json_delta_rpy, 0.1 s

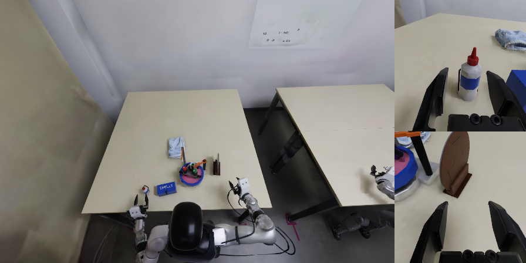R 287 -247 134, 86 35 -36, 37 -93 -1, 48. L 218 312 79, 99 15 0, 15 -99 -1, 47. Camera -65 -41 1072, 62 1 -79, 0 -100 -2

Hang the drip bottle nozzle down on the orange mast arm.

{"right": {"grip": 0.61}, "left": {"position": {"x": 0.0, "y": -0.4, "z": -1.0}, "rotation": {"roll": -0.2, "pitch": 0.3, "yaw": -0.1}, "grip": 0.60}}
